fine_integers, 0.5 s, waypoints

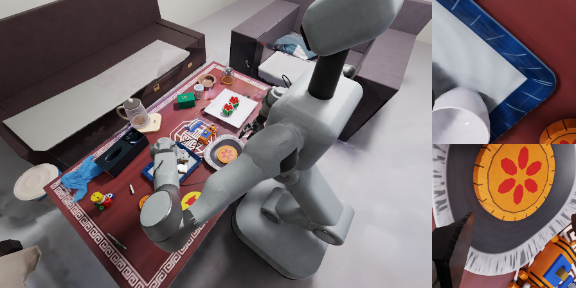R 239 -54 156, 27 46 -84, 42 73 54, 66. L 383 379 104, 8 8 -99, -74 67 -1, 99. Camera -49 535 1035, 36 -43 -83, -76 -65 0
23859,-5361,15571,7517,27827,8126,6570,38329,37857,10388,-12329,27690,573,9940

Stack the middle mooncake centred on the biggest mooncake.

23858,-5353,15577,7502,27825,8138,6660,41309,52903,8697,-11134,26752,1478,10006
